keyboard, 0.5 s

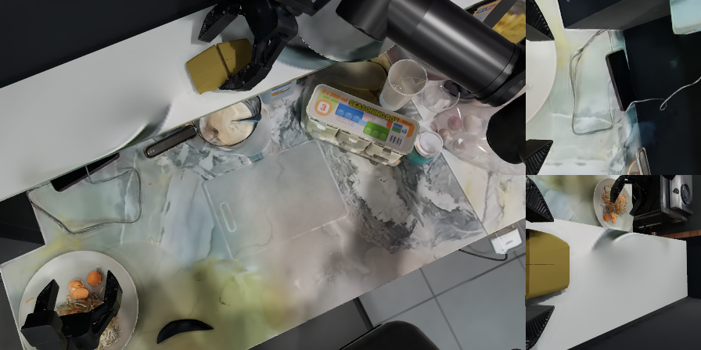R -85 673 346, -70 65 -29, -38 0 93, 91. L -359 912 16, -15 58 80, 99 2 16, 103. Camera 1021, 0 97 23, 100 0 0

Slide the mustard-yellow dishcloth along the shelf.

R> d14 f2 w7 i2 l4
